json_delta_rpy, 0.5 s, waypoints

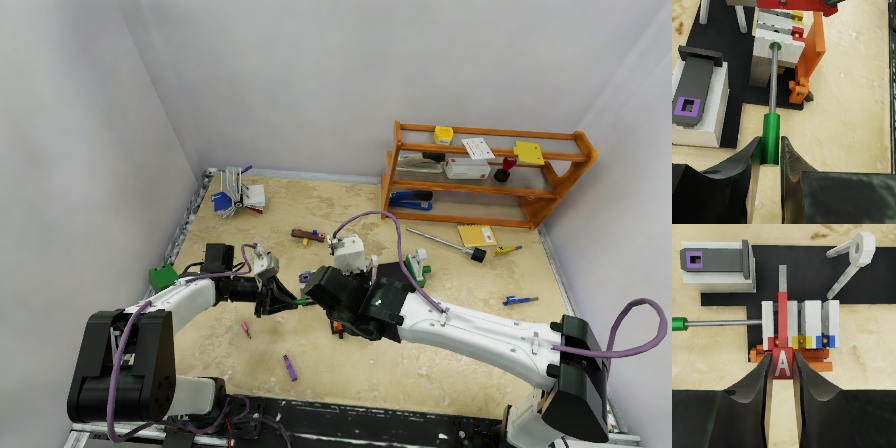R 238 40 163, 73 12 -67, 23 -97 9, 16. L 240 170 100, 19 -95 -27, -94 -25 22, 14. Camera -83 53 819, 62 4 -79, 8 -100 2

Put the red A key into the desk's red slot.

{"right": {"position": {"x": -1.6, "y": 2.3, "z": -14.1}, "rotation": {"roll": -0.3, "pitch": 1.7, "yaw": 1.2}, "grip": 0.00}, "left": {"position": {"x": -0.2, "y": 0.1, "z": -0.9}, "rotation": {"roll": 0.1, "pitch": -0.1, "yaw": 0.0}, "grip": 0.00}}
